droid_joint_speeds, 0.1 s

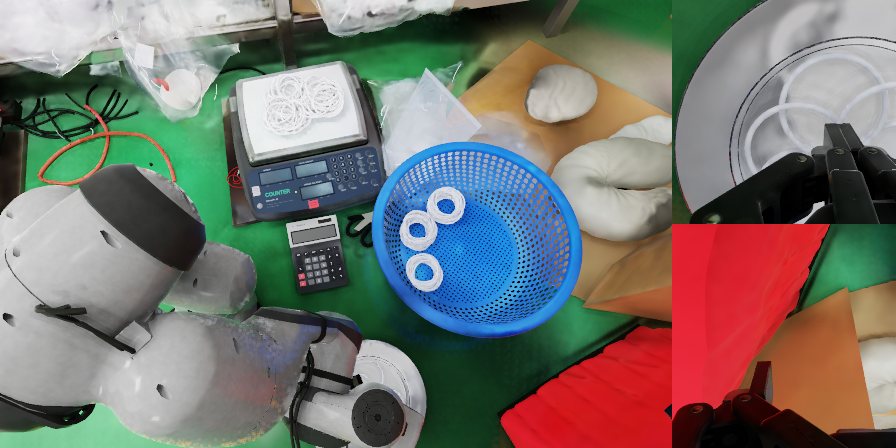R joints -4 -63 -6 -160 -3 126 -9, 348 -361 399, 48 -2 -88, -1 100 -3, 89. L joints 32 -9 -118 -160 -29 163 -35, 70 -61 37, 0 0 -100, 42 91 0, 4. Camera 55 3 963, 26 27 -93, 71 -71 0

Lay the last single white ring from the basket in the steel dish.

[0.00, 0.00, 0.00, 0.00, 0.00, 0.00, 0.00, 0.00, 0.04, -0.02, -0.06, 0.00, -0.06, 0.01, 0.04, 1.00]
